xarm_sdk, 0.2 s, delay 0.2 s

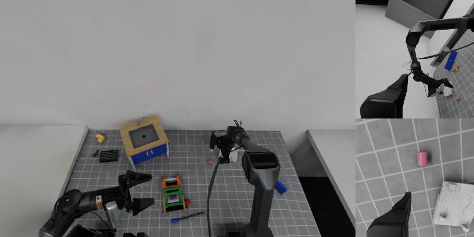R 408 -259 67, 4 7 -100, 98 -20 2, 99. L 113 63 372, 22 -97 -5, -37 -3 -93, 99. Camera -78 -27 965, 63 1 -78, 1 -100 0
right.set_servo_cartesian([408.1, -258.8, 67.4, 178.7, -4.5, 78.8])
right.set_gripper_position(841)
left.set_servo_cartesian([112.8, 63.2, 371.6, -93.3, -21.5, -166.3])
left.set_gripper_position(847)

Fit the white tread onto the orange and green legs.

right.set_servo_cartesian([423.4, -315.3, 69.2, 179.9, -2.2, 74.9])
right.set_gripper_position(850)
left.set_servo_cartesian([122.5, 66.5, 365.9, -94.2, -22.5, -163.4])
